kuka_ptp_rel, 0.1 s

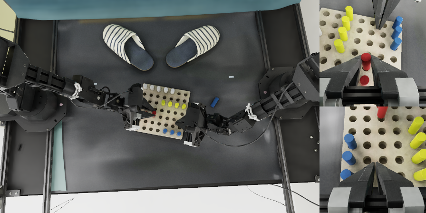R joints 27 17 42 73 -31 -41, -97 -48 29, 18 72 -66, 97 -25 0, 0. L joints -7 11 51 4 -26 -9, -59 44 58, -13 -80 -58, -99 9 10, 11. Camera -219 23 875, 22 -1 -98, -5 -100 0

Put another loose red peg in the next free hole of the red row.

R: PTP_REL {A1 0.04, A2 -0.17, A3 0.09, A4 -0.70, A5 -0.36, A6 0.76}
L: PTP_REL {A1 -0.10, A2 0.03, A3 0.05, A4 -0.28, A5 -0.12, A6 0.18}
L: GRIP(0.0)
